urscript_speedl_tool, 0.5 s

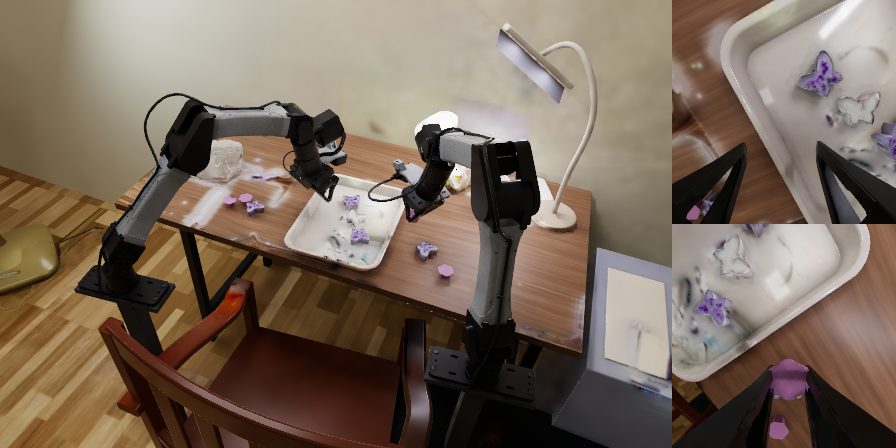R 206 788 935, -17 96 21, 81 2 58, 32. L -34 808 1050, 19 96 20, 70 1 -71, 74. Camera 872, 1 66 75, 100 -2 0

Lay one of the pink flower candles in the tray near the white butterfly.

speedl(in_tool([0.065, -0.007, 0.019, 0.01, 0.00, 0.00]), a=5) # right
rq_move(199) # right
speedl(in_tool([-0.061, -0.074, -0.023, 0.22, -0.15, -0.64]), a=5) # left
rq_move(60) # left
